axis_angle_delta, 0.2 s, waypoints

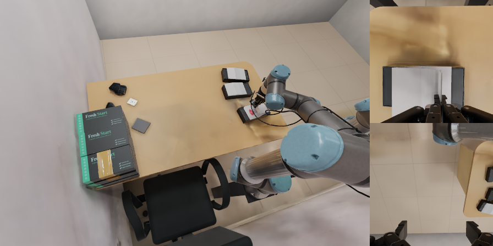R 262 -358 578, 49 0 -87, 0 100 0, 87. L 421 178 129, 2 -15 -99, -11 98 -15, 3. Camera 30 834 949, 39 -22 -89, -25 -96 12

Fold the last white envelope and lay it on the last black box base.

right gripper: 8.8
left position: 0.1 -1.6 -1.5; rotation: 1.00 0.10 0.00 1.4; gripper: 0.0
